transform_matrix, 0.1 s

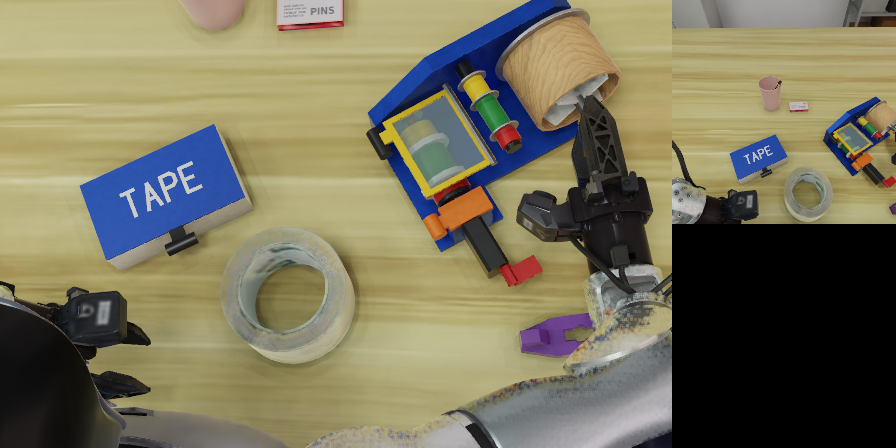R 337 -285 102, 99 17 -1, -1 1 -100, 48. L 126 90 81, -6 -58 -81, 96 18 -20, 39. Camera 1 -204 877, 30 15 -94, 6 -99 -14
right matrix: 0.172 -0.010 0.985 0.337 -0.985 0.008 0.172 -0.285 -0.009 -1.000 -0.008 0.102; gripper: 0.048
left matrix: -0.263 0.963 -0.063 0.126 0.795 0.179 -0.579 0.090 -0.546 -0.203 -0.813 0.081; gripper: 0.039

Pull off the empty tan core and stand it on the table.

right matrix: 0.161 -0.005 0.987 0.338 -0.987 0.002 0.161 -0.288 -0.003 -1.000 -0.005 0.103
left matrix: -0.263 0.963 -0.062 0.126 0.796 0.180 -0.579 0.090 -0.546 -0.202 -0.813 0.081; gripper: 0.040
